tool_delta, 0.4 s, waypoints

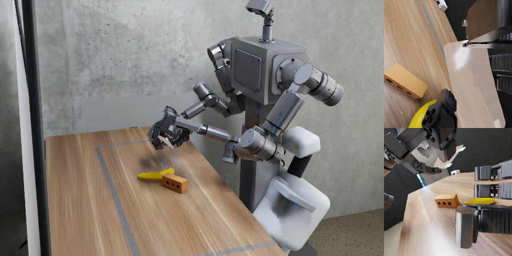R -117 709 1841, 10 6 -99, 55 -83 0, 45, tips -59 -64 139, -70 -116 136, -46 -135 136, -6 -90 64. L -108 689 1695, -41 90 -14, -80 -43 -41, 37, tips -56 84 127, -65 135 124, -34 142 124, -11 105 32. Camera 875, 0 34 94, 100 0 0

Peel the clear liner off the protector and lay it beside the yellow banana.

R504502524494503504502t500499500i500500500m500500500r500500500 L500500500500500500498t500500500i500500500r500500500
